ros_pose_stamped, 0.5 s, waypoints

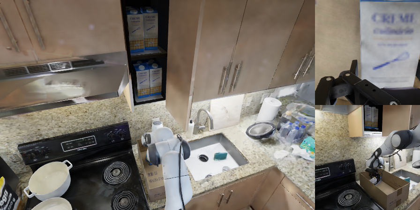R 718 -17 5, -2 0 -100, 92 39 -2, 86. Camera -253 157 1198, 81 -15 -57, -18 -98 -1
pose: {position: {x: 0.7185, y: -0.0166, z: 0.0047}, orientation: {x: -0.551, y: -0.835, z: 0.004, w: 0.008}}
gripper: {position: 0.0856}

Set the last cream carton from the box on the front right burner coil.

pose: {position: {x: 0.7204, y: -0.0156, z: -0.0140}, orientation: {x: -0.552, y: -0.834, z: 0.002, w: 0.008}}
gripper: {position: 0.0855}
